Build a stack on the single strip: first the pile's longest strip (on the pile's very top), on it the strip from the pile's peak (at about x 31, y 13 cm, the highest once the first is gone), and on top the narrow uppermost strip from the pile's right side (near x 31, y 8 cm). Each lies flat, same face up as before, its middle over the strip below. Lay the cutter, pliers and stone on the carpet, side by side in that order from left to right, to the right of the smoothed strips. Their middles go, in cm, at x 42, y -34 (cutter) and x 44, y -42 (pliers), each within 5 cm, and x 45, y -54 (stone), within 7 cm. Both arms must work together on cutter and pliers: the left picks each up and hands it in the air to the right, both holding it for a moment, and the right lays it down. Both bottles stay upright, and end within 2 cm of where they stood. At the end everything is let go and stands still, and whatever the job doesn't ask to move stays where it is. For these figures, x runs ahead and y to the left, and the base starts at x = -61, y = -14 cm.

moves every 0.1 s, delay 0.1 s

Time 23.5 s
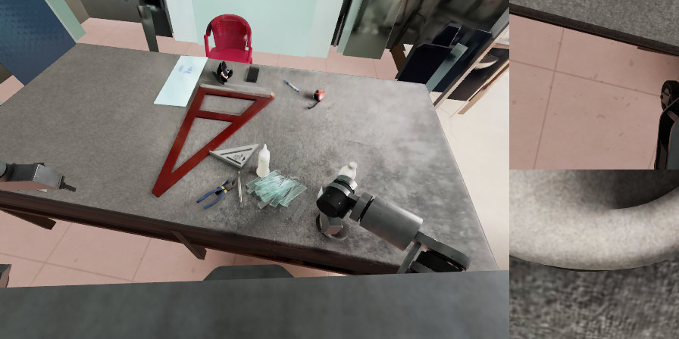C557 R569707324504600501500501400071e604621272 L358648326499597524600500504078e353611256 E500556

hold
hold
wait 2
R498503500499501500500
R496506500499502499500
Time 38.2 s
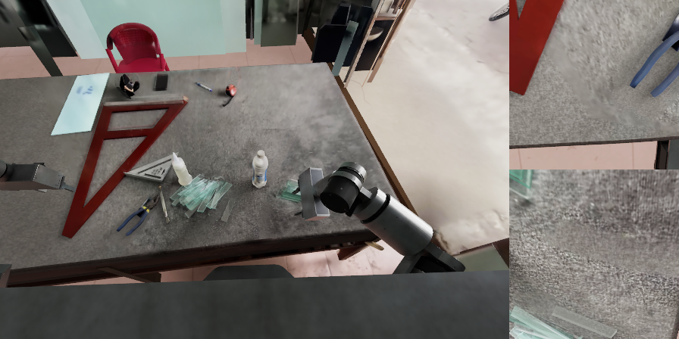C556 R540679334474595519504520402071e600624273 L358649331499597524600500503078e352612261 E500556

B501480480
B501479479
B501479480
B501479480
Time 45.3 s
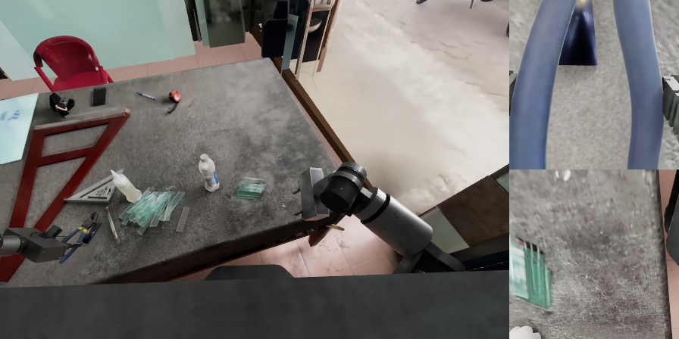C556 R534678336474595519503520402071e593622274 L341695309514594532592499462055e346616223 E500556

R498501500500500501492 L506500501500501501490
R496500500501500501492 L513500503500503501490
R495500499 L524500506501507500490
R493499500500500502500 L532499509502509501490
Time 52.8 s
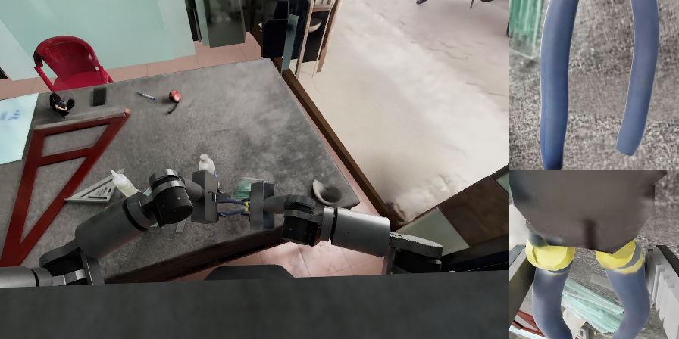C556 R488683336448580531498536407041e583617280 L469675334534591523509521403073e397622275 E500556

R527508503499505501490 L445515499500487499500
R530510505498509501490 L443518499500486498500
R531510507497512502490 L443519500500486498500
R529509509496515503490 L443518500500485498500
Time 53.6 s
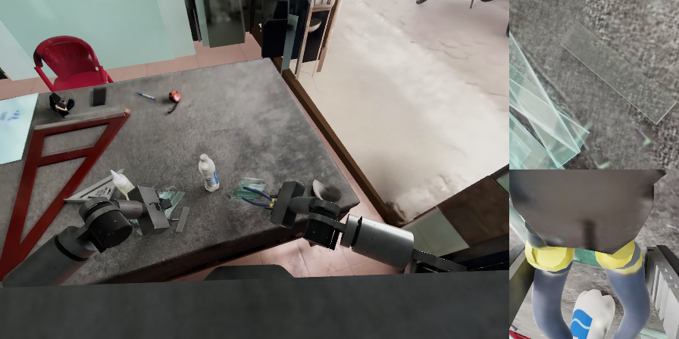C556 R513690344458580543459526413041e594623272 L422687334525589538554519418073e373630250 E500556

R526509512495522503490 L457507503500474497500
R525509512495521504490 L458506503500473496500
R525508512495521504490 L458506504500473496500
R526508512495522504490 L459506504500473496500
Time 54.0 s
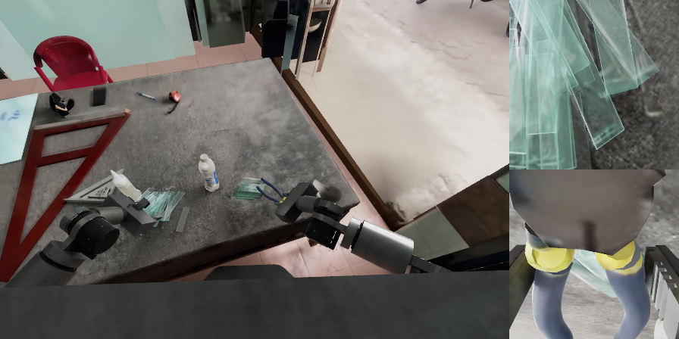C556 R524694349469582549431516430040e592625267 L402690335513588546583516446073e374631240 E500556

R526509512495522504490 L459505504500473496500
R525509512495521503490 L461505501500473496500
R524508512495520503490 L464505498501473496500
R521509511496518503490 L467506492501473496500
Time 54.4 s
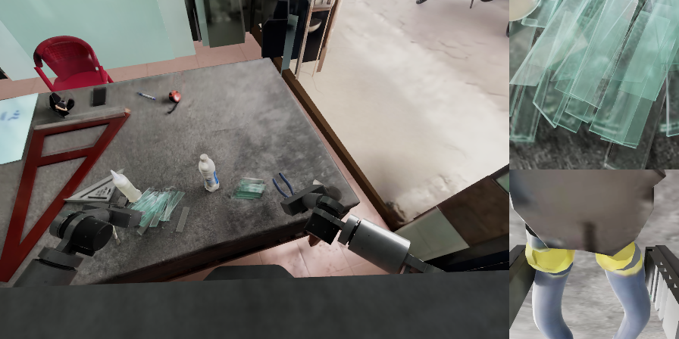C556 R536698354482584550410506456040e589625267 L384692336498587549599510486073e382632235 E500556

R518511509497515503490 L470507487500472496500
R513513506497511502490e501496510 L473507484500473497500
R509514505498508501490e501496511 L474507482500473497500e513500494
R505513504500503501490 L478506484500476496500e504500496
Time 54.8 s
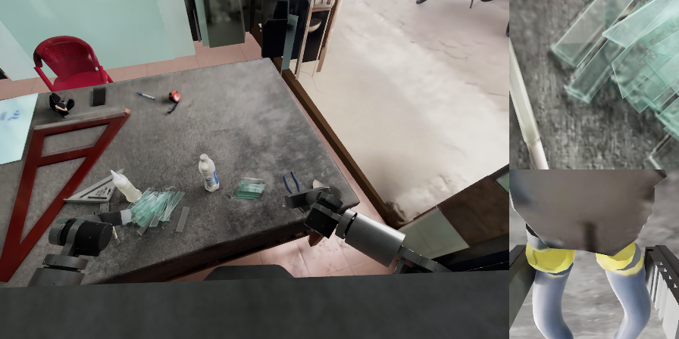C556 R542703358489586549403501476040e587624270 L371694330483587546596503529073e392632232 E500556

R502514501 L481505486500481497500
R500511500 L487504490500487498500
R499508500 L492502494500492499500
R499504500 L496501497500496500500e491501499
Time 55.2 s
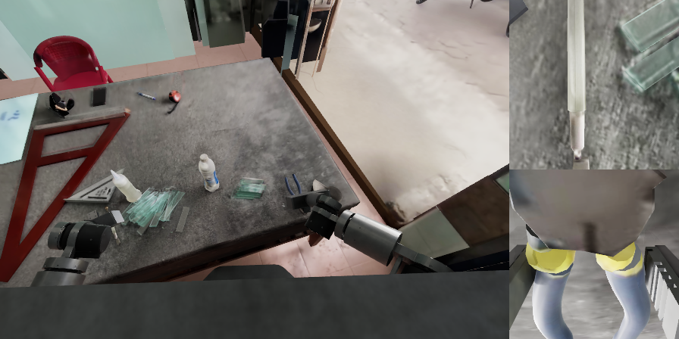C556 R544709358489586549402500478040e587623271 L364696324475588540585500553073e394632231 E500556

Le488501499
hold
hold
hold
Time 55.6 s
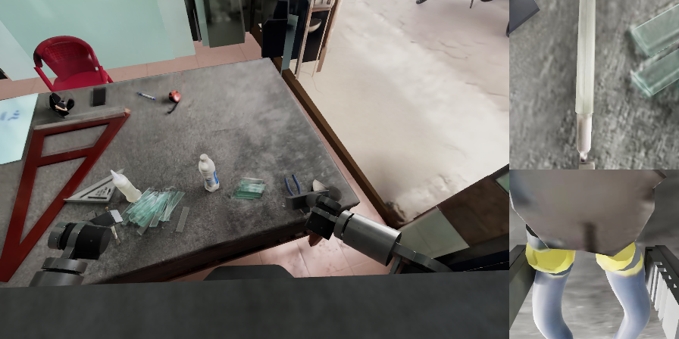C556 R544709358489586549402500478040e586623271 L363696324474588540583500555073e393632231 E500556

R500500500499501500520 L500503500500500500461
R500500501499501500520 L500506500500500500461
R500497500500500500512 L499509499500499500482
R500493499 L499512499e486500499
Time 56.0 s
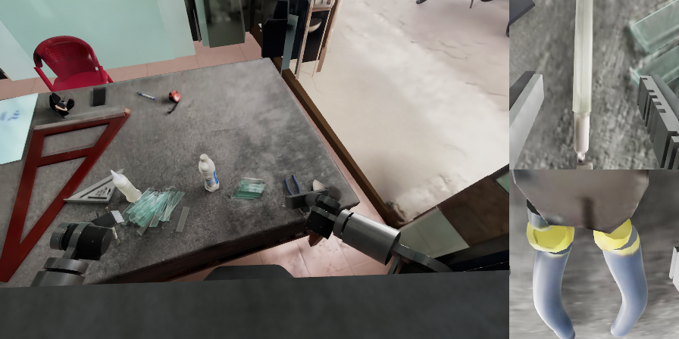C556 R543708359489586549402500478060e586623272 L364698324474588540584500555037e392632231 E500556

R500485498 L499515499e483500499
R501480498e514501501 L497517498
R502479497e515500503 L499516499
R502479497 L499514500
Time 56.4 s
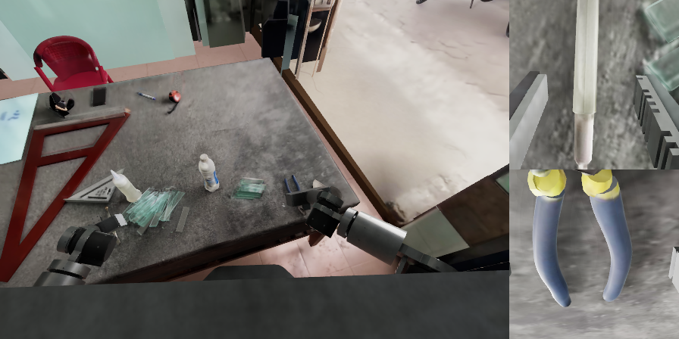C556 R542701358489586550402500478060e590623271 L363705323474588539583500556035e388632230 E500556

R502485498 L499512500
R501491499 L500510500
R501496500 L500506500e493500502
L500501500e493500501
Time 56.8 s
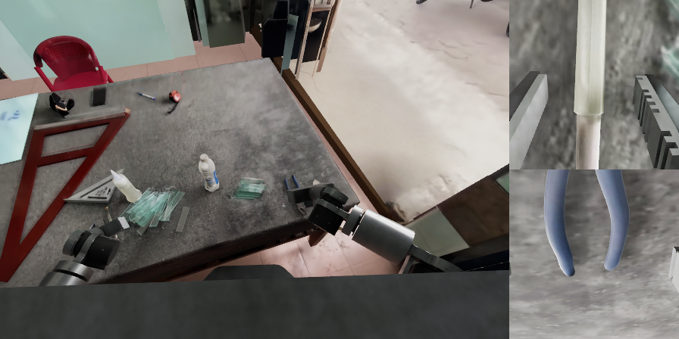C556 R543694358489586550402500478060e592624271 L363709323474588539583500556035e388632231 E500556

hold
hold
hold
L500501500500500500465
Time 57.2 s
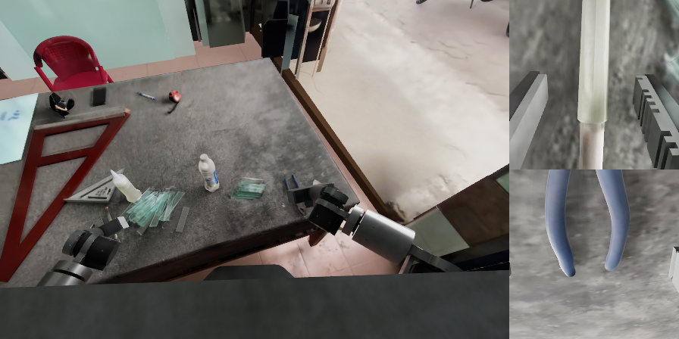C556 R543694358489586550402500478060e592624271 L362709323473588539583500556035e386632231 E500556

L500501500500500500465
L500500500500500500487
L500500500500500500490
L500501500500500500490
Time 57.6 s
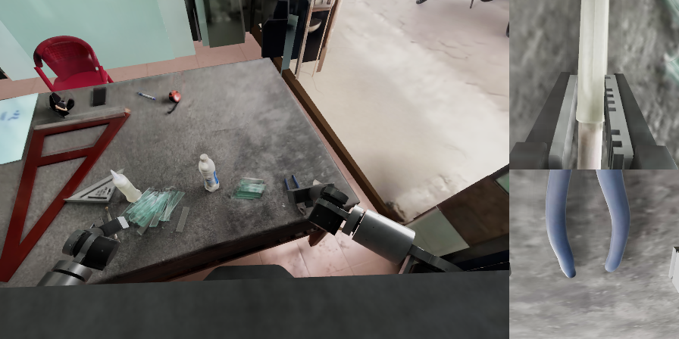C556 R543694358489586550402500478060e592624271 L363709323474588539583500556011e386632231 E500556

L500500500500500500490
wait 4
R499500499500499500474 L500497500
R497499499500498499474 L500493500
R495498498501496499493 L500486500
R493497497501494500500 L500480500
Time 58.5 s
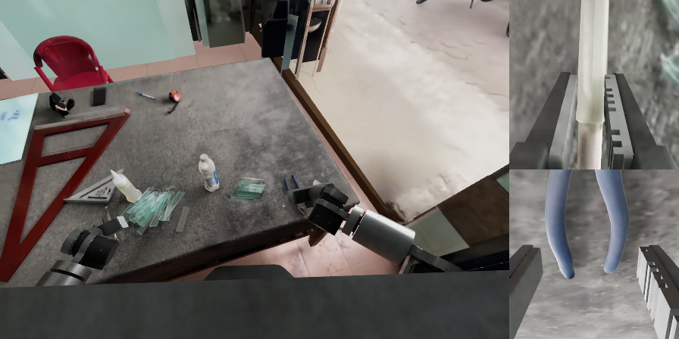C556 R542694357489586549403501476036e593624271 L363707323474588539583500556011e386632230 E500556

R492497496501493500500 L503478498500504500490
R490496496501492499500 L506477496500508501490
R488495495501491499500 L509481492501513501490
R487495494501490499500 L513484490501517501490
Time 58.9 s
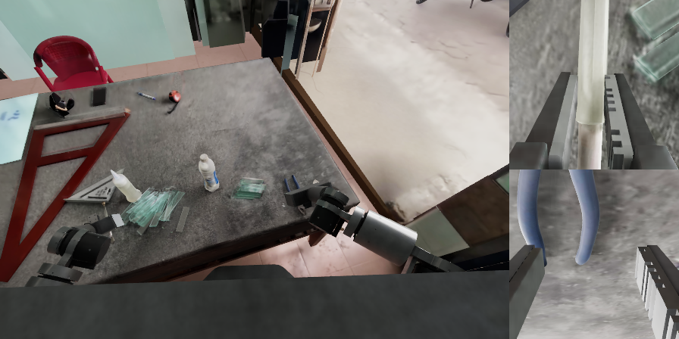C556 R538692356484585549406502465035e594624271 L365697322477588542588501548011e384631227 E500556

R484494493502487499500e508498505 L516491487501522503490
R483493492502486499500e509498505 L520496486501527503490
R483492491502485498500 L524497489501528503490
R481491491502485498500 L527497493502528503490
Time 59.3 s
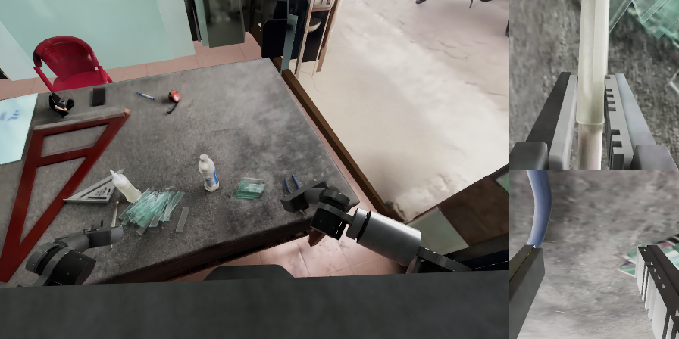C556 R531690352476585547415505447035e596623272 L373693318490586549599504513011e373628218 E500556

R481492492502485499500 L532497499502528503490
R480492492502485499500 L536496505501528503490
R480492491501485498500 L540495512501528503490
R481492491501484498500 L544495516502528503490
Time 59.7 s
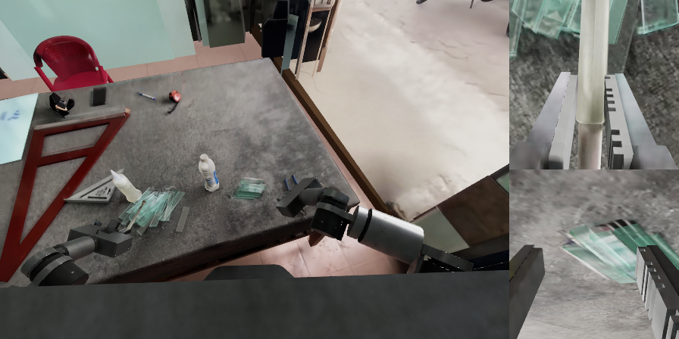C556 R523686348467584543430509429035e598622275 L388692319509585551595509469011e359625221 E500556

R482492492502485499500 L545495519502528502490
R481491491502485499500 L545495519502528502490e482493553
R480491491502485499500 L547493519502527503490
R481492491502485499500e494496506 L546494518502527503490
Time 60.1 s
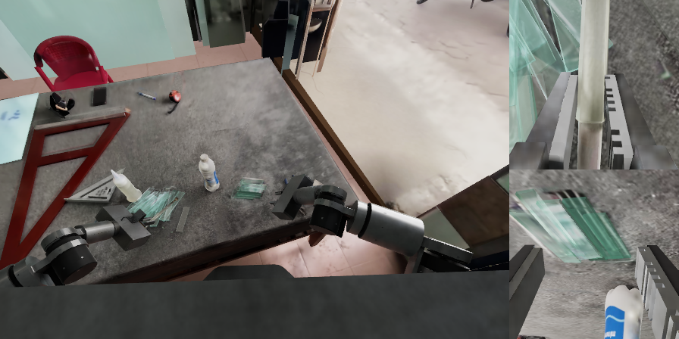C556 R515682344460584537449513415035e597619279 L409690327527585546572513432011e352622240 E500556

R481492491502484498500e493496507 L550493516502524502490
R480491491502485499500 L552492513502521502490
R481491491502486499500 L556492509502519502490
R482492492502486498500 L558492508501516502490
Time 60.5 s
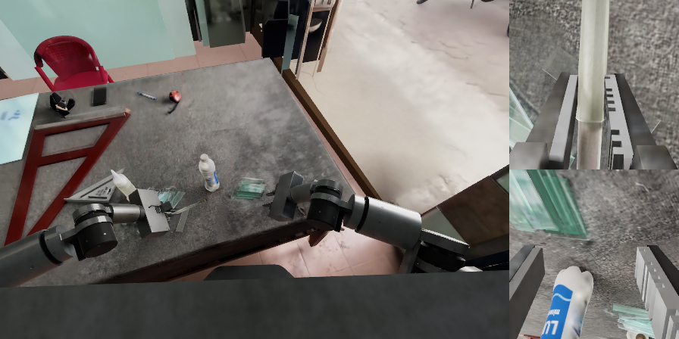C556 R507679340454584529471517406035e595617283 L431687333539585536543518411011e357621260 E500556

R483493493501487499500 L560492505501515501490e548508524
R485494493501488499500 L561492504501515501490e553509517
R488495494501490499500 L560492502500513501490
R489495495501492499500 L557492503501512501490
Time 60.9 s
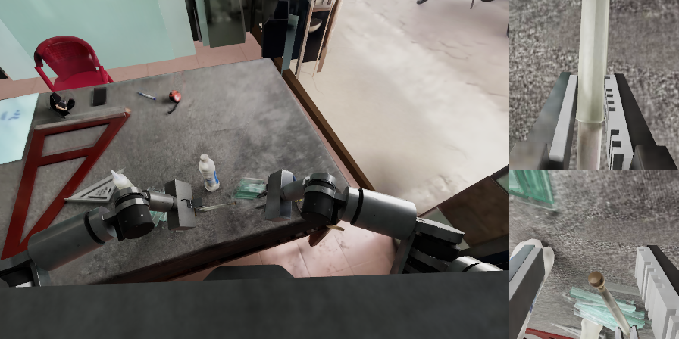C556 R500676337451584522490519402035e592613288 L457684335543586527520520404011e376623272 E500556

R491496496501493499500 L548493502501511500490e544498510
R493496496501494500500 L539494502501509500490e541499504
R495498497500496500500 L527497500500505500490
R496499498500497500500 L518497501500504500490
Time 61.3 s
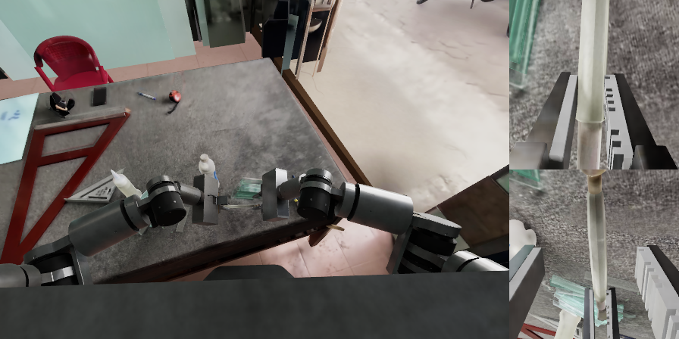C556 R497674335449584518500521402035e591611290 L476682336546586521505521402011e392621278 E500556

R498499498 L508499501
L502499500e506502496
Le504503495
hold
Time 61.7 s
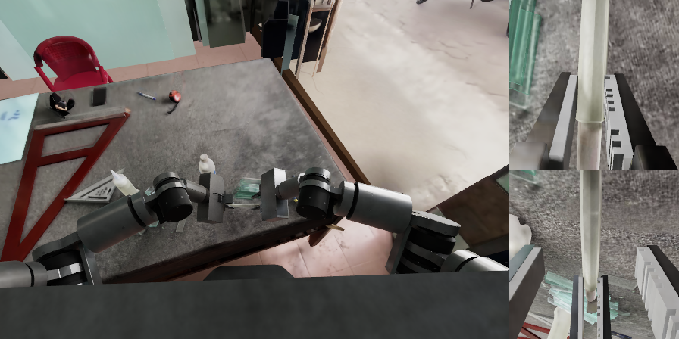C556 R496674335449584517502521402035e590611290 L479682336547586519502521402011e396620279 E500556

hold
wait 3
R498504501
R496507501500501500500
R493512502
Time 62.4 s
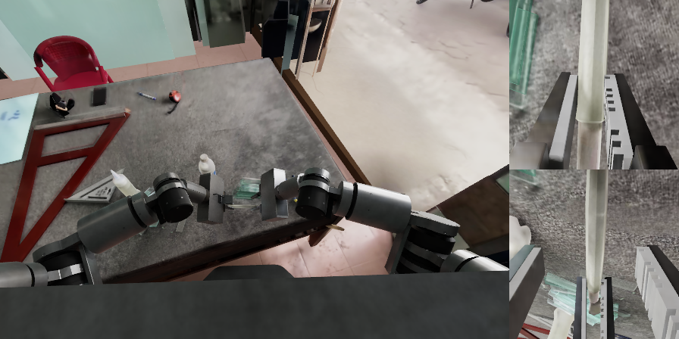C556 R496674335449584517502521402035e589611290 L479682336547586519502520402011e396621279 E500556

R491516503500502500500
R491517503
R491517503
R494509501
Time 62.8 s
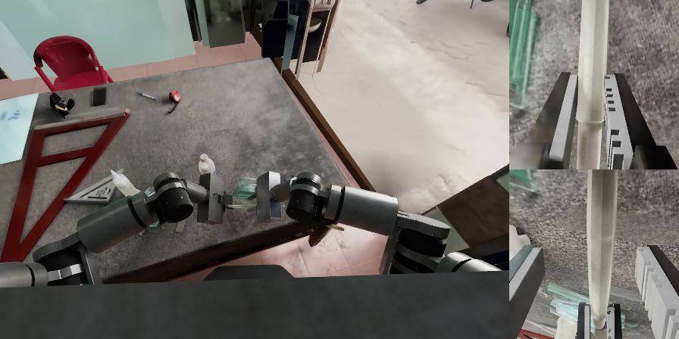C556 R492681337450584519500521402035e584611289 L479682336547586519502520402011e396621279 E500556

R498501499
hold
hold
hold
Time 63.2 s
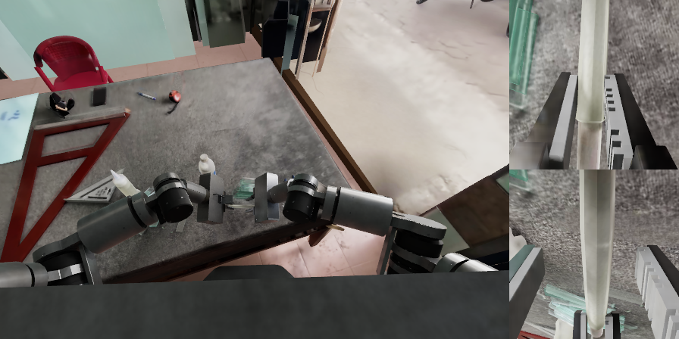C556 R491682337450584518500521402035e583611289 L479682336547586519502520402011e396621279 E500556

hold
R500501501500500499466
R500501500500500500466
R500500500500500500488
R500500501500500500492
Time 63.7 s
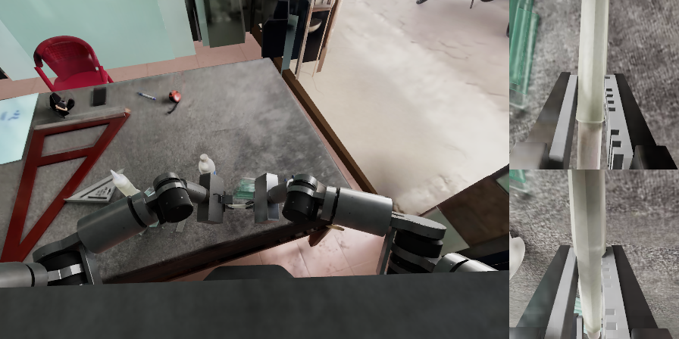C556 R491683336450585518500521402009e582611289 L479682336547586519502520402011e396621279 E500556

R500500500500500500492
R500501500500500500492
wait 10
L500500500500500500540
L500500500500500500540
L500500500500500500540
L501500500500500500528
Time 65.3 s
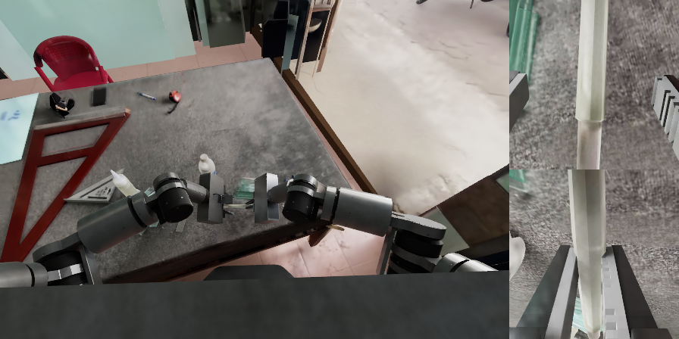C556 R491683336450585518500521402009e582611289 L478682336546586519502521402057e396621279 E500556

L500500501500500500514
L500500500
hold
hold
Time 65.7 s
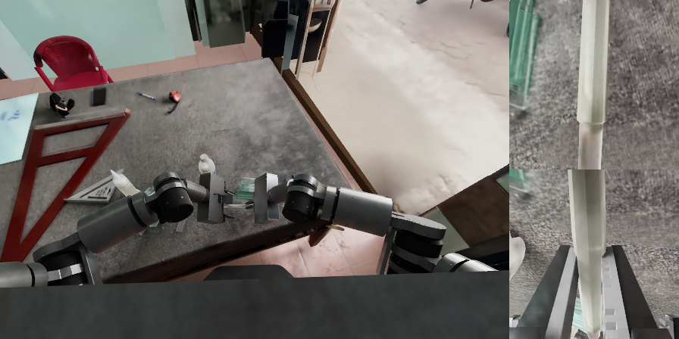C556 R491683336450585518500521402009e583611289 L479682336547586519502521402077e396621279 E500556

hold
R501500500 L499499500
R501500499 L499498500
R507504500 L497494499
R514506501500501500492 L494491498
R521509502499506500492 L488489499499497500500e497505492
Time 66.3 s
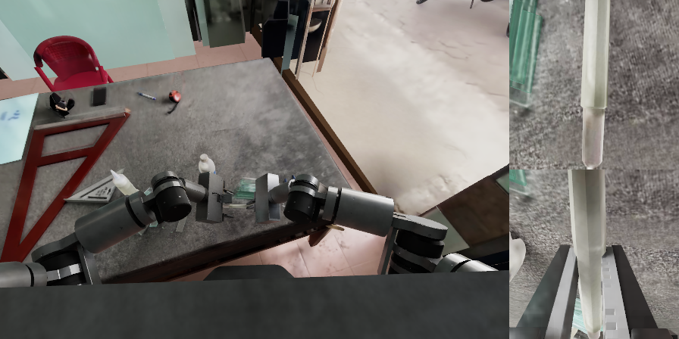C556 R493683337450584518500521402009e584612288 L478679336547586519502521402077e395621278 E500556

R525512504499511501492 L484487500499495501500e497506491
R525513506498517502492 L477487501498492501500
R523512508497522502492e511513484 L471487504497490501500
R521511509497526502492 L465491507496487502500
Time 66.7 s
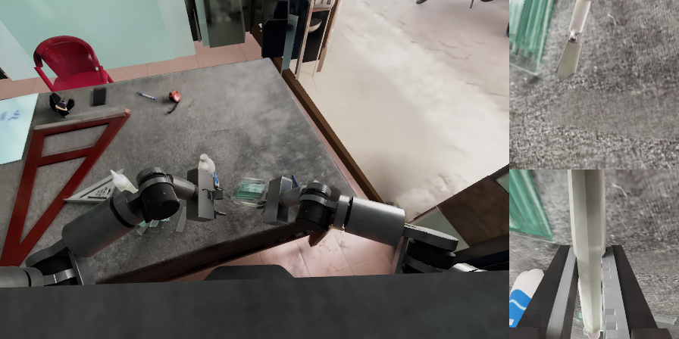C556 R503688339453584526478518404009e590616283 L469673336544587521511518402077e392622276 E500556

R520511510497527503492 L461493509495484502500
R519511510497527503492 L458494510494482502500
R519511510497528502492 L457495512494481502500
R519511510496528503492 L457496512494481502500
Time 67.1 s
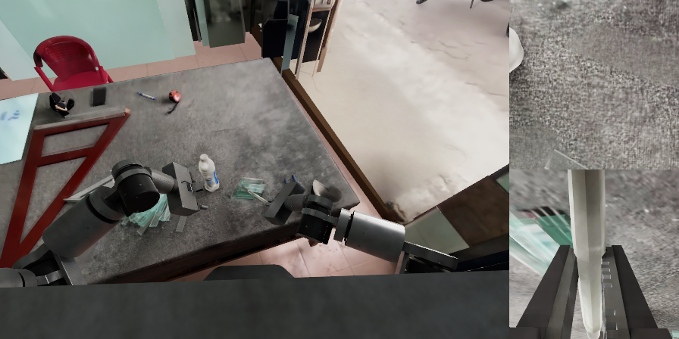C556 R512693344463584541439511422009e589621275 L452670340536590524536510407077e387623274 E500556

R518510510496527503492 L457495512494481502500
R518510509497527502492 L457495512495481502500
R517510509497527503492 L457495512495481502500
R513513508498521502492 L459495511494482502500
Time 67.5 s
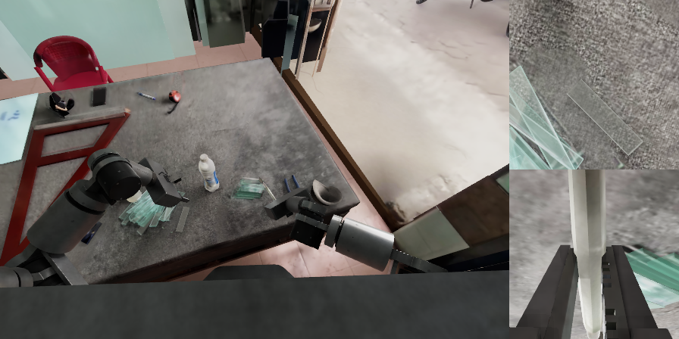C556 R520698349479585548411503455009e583622271 L433668344526593525562504421077e383622274 E500556

R510515506498516501492 L462495510495483502500
R506516504499510501492e494495508 L469496508496487501500
R503516502500504501492e497495509 L475498506497490501500
R502514501 L483498505498492501500
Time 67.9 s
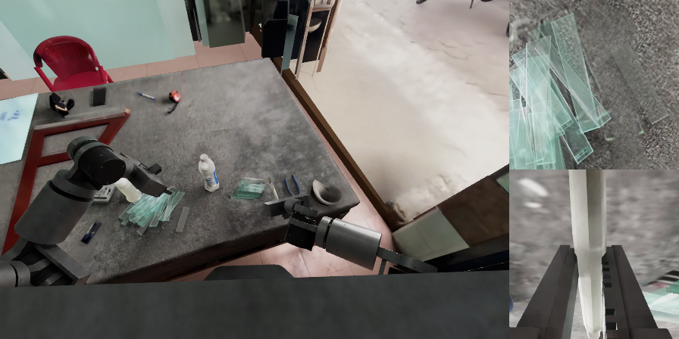C556 R523705350488586549403500475009e577621271 L418666348518595524578500437077e381621277 E500556

R500512501 L489499503498495501500
R499506500 L495500501
hold
hold
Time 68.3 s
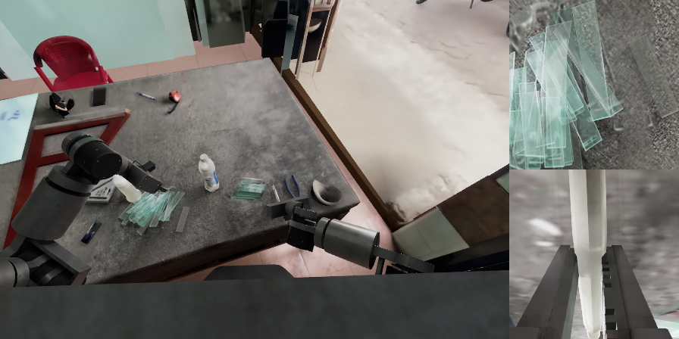C556 R525709351488586549403501476009e576620272 L413666349516596523582500442077e380620278 E500556

hold
hold
R500500500500500500522 L497504499499500500460
R500500500500500500522 L494507498497501501460
R500495500500500500508 L488514496494502502478
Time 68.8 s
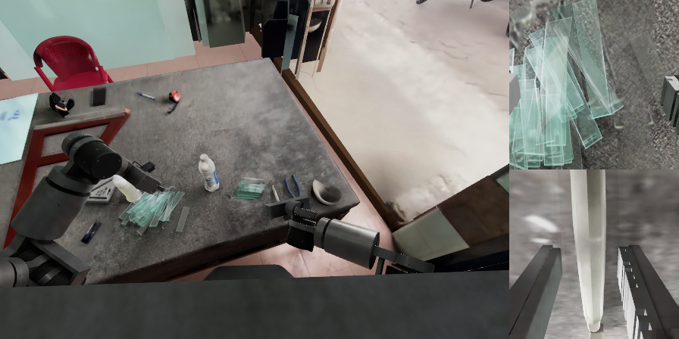C556 R524709351488586549403500476026e576620272 L413667349516597521582499442049e380619278 E500556

R500491499 L484520495493502503493
R501483497e516502505 L478526493490503504500
R502477496e519502506 L474531491488504505500
R506476488499501499500 L475531493489503504500
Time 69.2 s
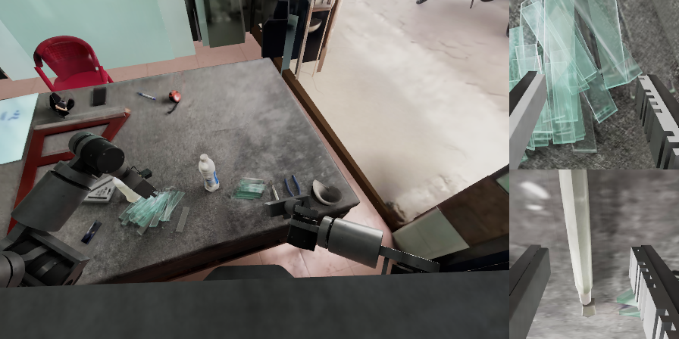C556 R523702350487586549403500476030e580621272 L404677345511599507579495439036e377617281 E500556

R507473481 L477531493489502504500
R511476469498502499500 L483528495492502503500
R516480459496503499500 L488525497494502502500
R515484458496503499500 L493520498497501501500
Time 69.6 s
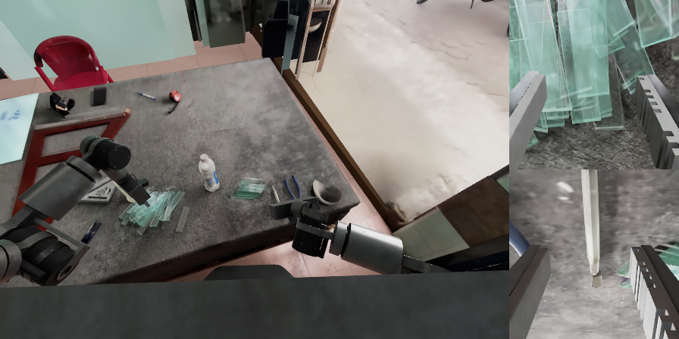C556 R527691340489587548402500478030e588624268 L395690342506599492577490437036e376613286 E500556

R514488460497502499500 L498515500
R510492472498501500500 L499511500
R507495482498501500500 L500506500
R504498492 L501503500
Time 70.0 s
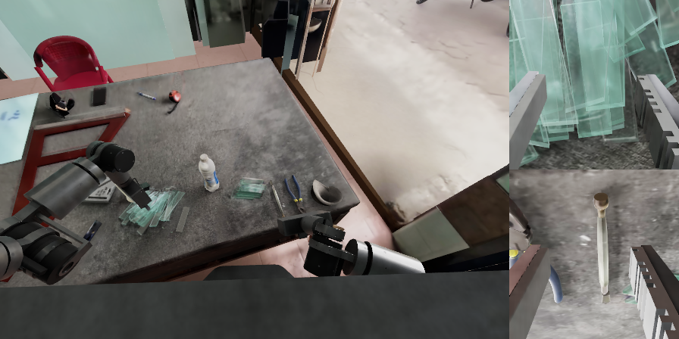C556 R532686325491589544402500481030e593628260 L394696342506599490577489437036e377612287 E500556

hold
hold
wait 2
L500506501
L500511501
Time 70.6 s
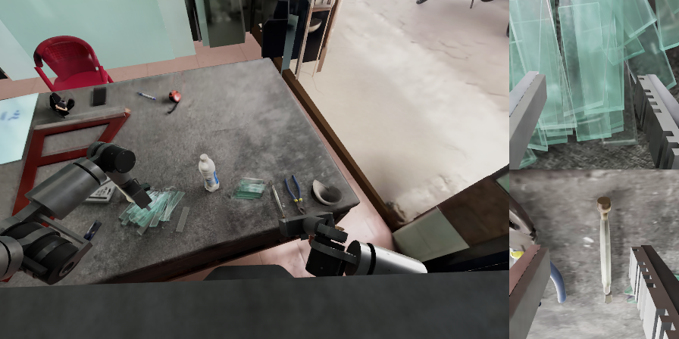C556 R533685325491589544402500481030e594628259 L394697342506599490577489437036e378612287 E500556

L500512501
L500511501
L501509501
L500507501
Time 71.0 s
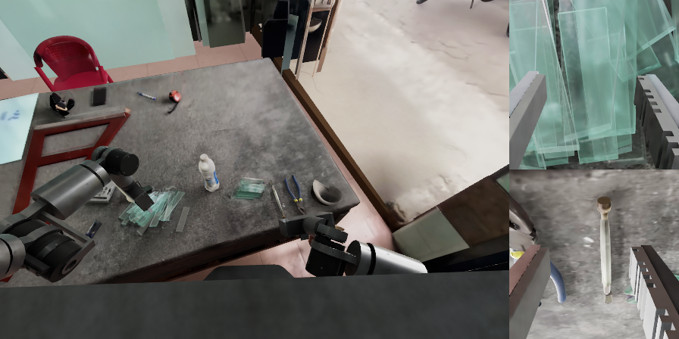C556 R533685325491589544402500481030e594628259 L394702342506599490577489437036e379611288 E500556

L500504500
hold
hold
hold
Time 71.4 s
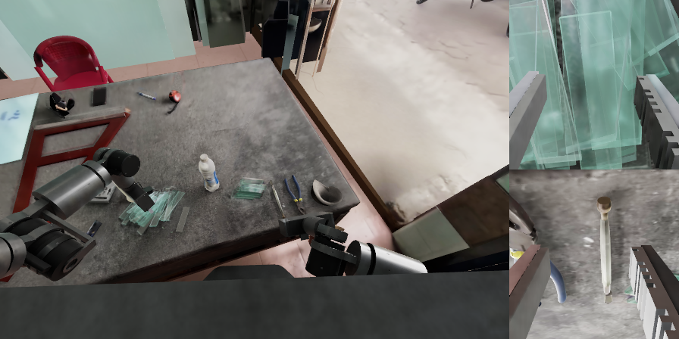C556 R533685325491589544402500481030e594628259 L394703342506599490577489437036e380611289 E500556

L500500501499500501464
L500500501499500501464
L501500501500500500480
L500500500500500500480
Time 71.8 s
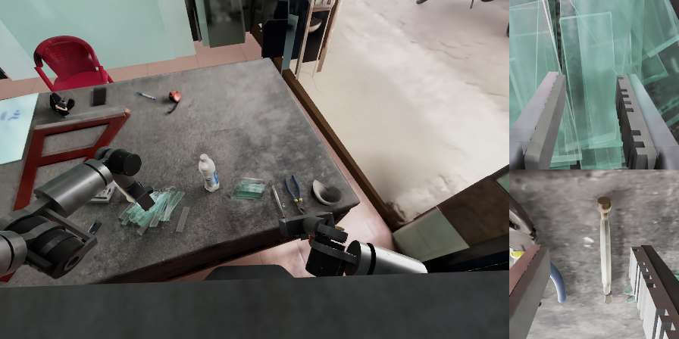C556 R533685325491589544402500481030e594628259 L394703342505599489577489437020e380610290 E500556

L500500500500500500480
hold
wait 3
L502492499500499500490
L504483498501497501490
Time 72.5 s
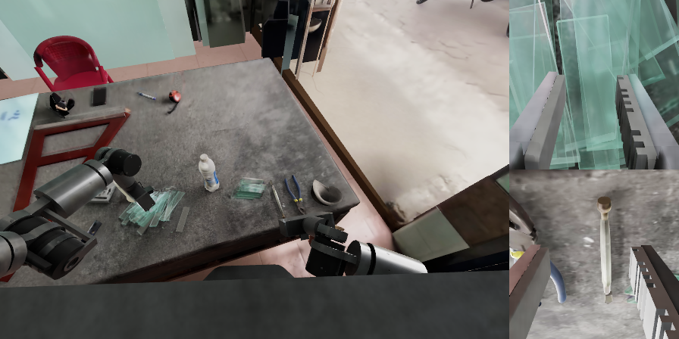C556 R533685325491589544402500481030e594628259 L395702342506599490577489437020e380611289 E500556

L510486493502492502490
L517491488503487502490
L526497483505481503490
L531500480506476505490
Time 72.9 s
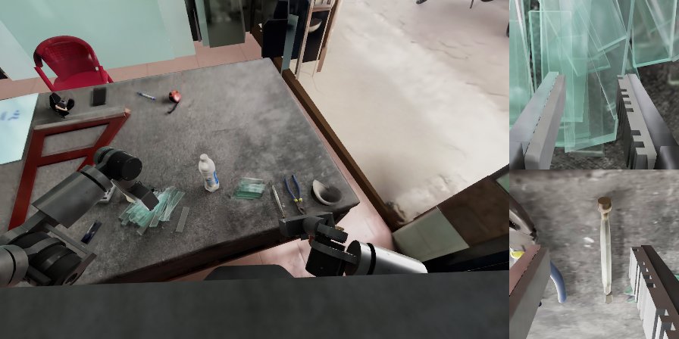C556 R533685325491589544402500481030e594628259 L400697339503600495587494452020e381617282 E500556

L534503478505478504490
L534505479505480504490
L532509481504486503490
L530512482502492501490
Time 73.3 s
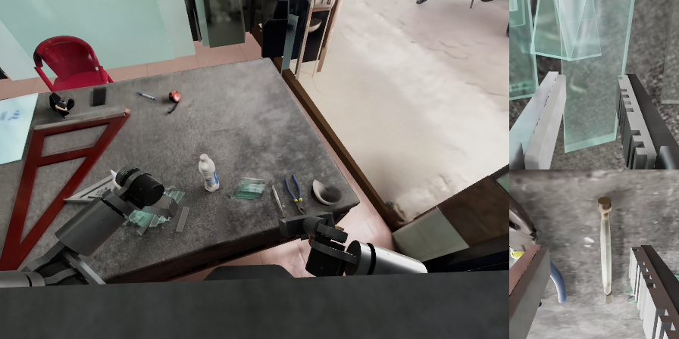C556 R533685325491589544402500481030e594628259 L415698331497600503598504483020e392625270 E500556

L524515485501496501490e507503494
L520518488e501501499
L511517493
L506514496
